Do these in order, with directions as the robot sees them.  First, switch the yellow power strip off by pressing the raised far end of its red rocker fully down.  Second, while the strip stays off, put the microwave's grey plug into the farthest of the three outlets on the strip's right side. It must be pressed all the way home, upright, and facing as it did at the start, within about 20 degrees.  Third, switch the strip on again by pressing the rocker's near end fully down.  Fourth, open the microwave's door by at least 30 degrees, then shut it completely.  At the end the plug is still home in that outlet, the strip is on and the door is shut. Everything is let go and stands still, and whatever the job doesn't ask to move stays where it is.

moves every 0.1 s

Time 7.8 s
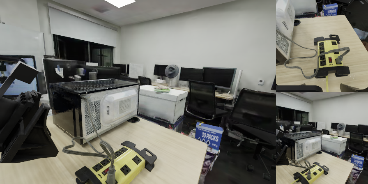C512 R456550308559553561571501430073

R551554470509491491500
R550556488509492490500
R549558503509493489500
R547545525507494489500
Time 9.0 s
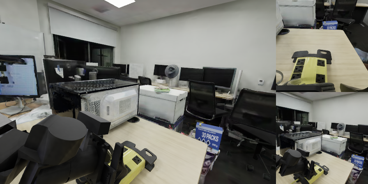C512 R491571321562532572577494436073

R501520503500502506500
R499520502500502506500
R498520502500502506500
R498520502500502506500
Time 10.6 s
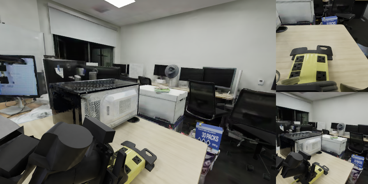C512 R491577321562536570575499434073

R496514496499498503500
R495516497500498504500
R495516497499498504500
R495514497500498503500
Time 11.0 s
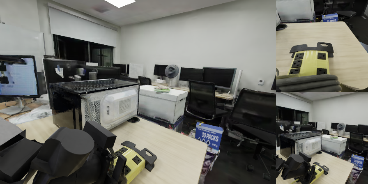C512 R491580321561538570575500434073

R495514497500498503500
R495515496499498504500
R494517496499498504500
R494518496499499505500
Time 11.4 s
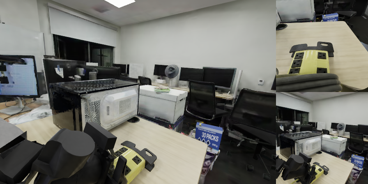C512 R491581321560537570576501435073

R494518496499499505500
R494517496499499505500
R493516496499499505500
R494516496499499505500
R494516496499499505500
R497507500499499503500
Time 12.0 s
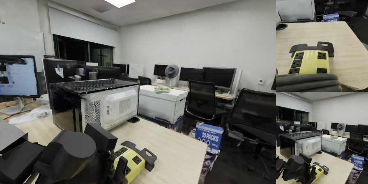C512 R491581322560537571576501435073

R500497504499499501500
R501487504499500498500
R502477503499500496500
R500473497499500495500
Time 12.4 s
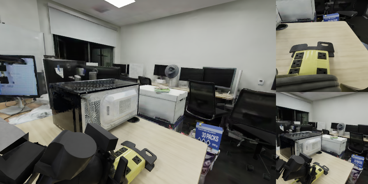C512 R491581322560537571576501435073

R497470494500500494500
R488474485498500499500
R478479479496500503500
R478480478496500504500
R482481484496499502500
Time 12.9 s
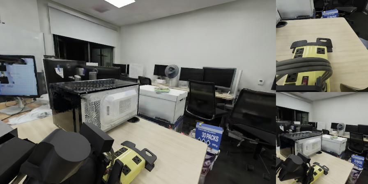C512 R488580316559542569575503434073

R486483493497498500500
R489483499499497499500
R492480500499498497500
R494478500500498496500
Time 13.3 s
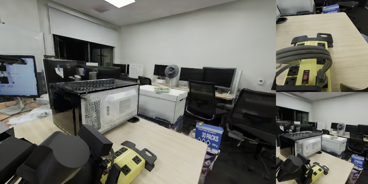C512 R486582315557546568575504434073

R495477500500498495500
R496476501500498495500
R498477501501498495500
R500481501501499496500
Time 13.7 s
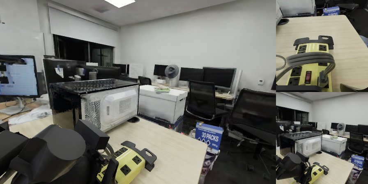C512 R485577315557544569576502435073

R500490500
hold
R499503499
R499503499
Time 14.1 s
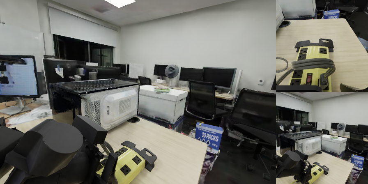C512 R485575315558543569577501436073

R500502500
hold
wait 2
R501502501499500500468
R502504502499500501468
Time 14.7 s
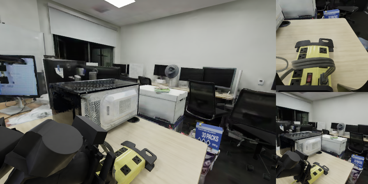C512 R485576315558543569577501436050

R505506504497500502481
R507508505496500503500
R510510506495501504500
R513511507494501503500
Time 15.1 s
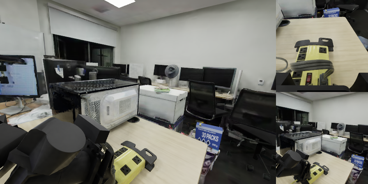C512 R485575315557545569576502436042

R512515508494501504500
R509518507494501505500
R508518505495501505500
R508516504495501504500
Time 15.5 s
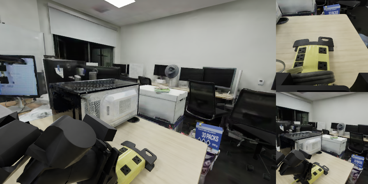C512 R487577317556549568577502436042

R508513504496501503500
R507512504496501502500
R506511504496501501500
R506511504497501501500
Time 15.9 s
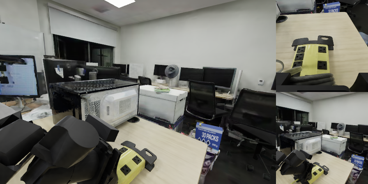C512 R487578317555550567576502435042

R506510504497501501500
R506510503
R505508503
R503505501
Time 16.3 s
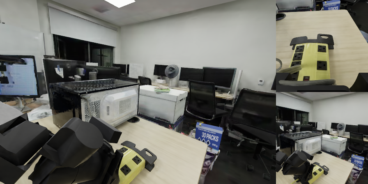C512 R488580318555552565576502435042

R503501500
R502499499
R502499500
hold
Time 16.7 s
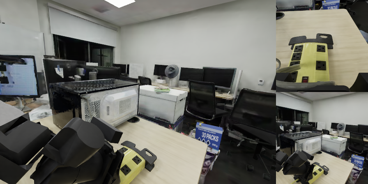C512 R489580318555553565576501435042

R500500500500499500460
R500500500500499500460
R500500500500500500472
R502499497500501499482
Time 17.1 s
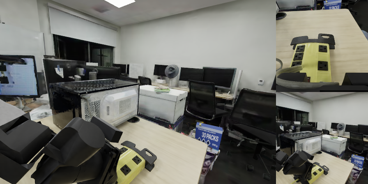C512 R488580319554553566577502436018

R503499497500501499482
R502499498500501499482
R502499499
hold
R502499499
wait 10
R507479501502499494490
R513458503504498489490
R517436504505496483490
R522415505507495478490
R522416504506496478490
R521417504506496478490
R521418504506496478490
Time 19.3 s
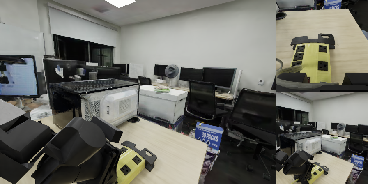C512 R488580319554553566577502436018

R521418504506496478490
R521418505506496478490
R521418505506496478490
R521419504506496478490
R520421505506496478490
